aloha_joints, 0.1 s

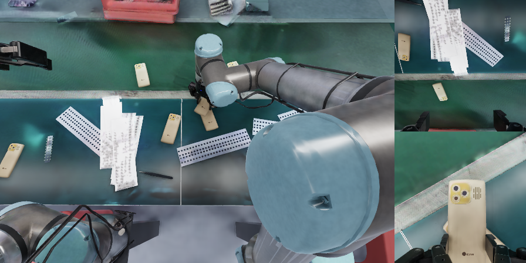R joints 106 -68 108 -131 -90 -135, 503 -26 52, 0 0 -100, -49 -87 0, 54. L joints 73 -126 113 -103 -82 -16, 375 371 422, 46 1 -89, -2 100 0, 87. Camera 75 1 766, 39 0 -92, 1 -100 0
[1.276, -2.191, 1.966, -1.801, -1.429, -0.277, 1.00, 1.842, -1.180, 1.889, -2.280, -1.573, -2.354, 0.61]

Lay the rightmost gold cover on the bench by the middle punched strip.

[1.276, -2.191, 1.966, -1.801, -1.429, -0.277, 1.00, 1.952, -1.235, 1.999, -2.335, -1.572, -2.679, 0.16]
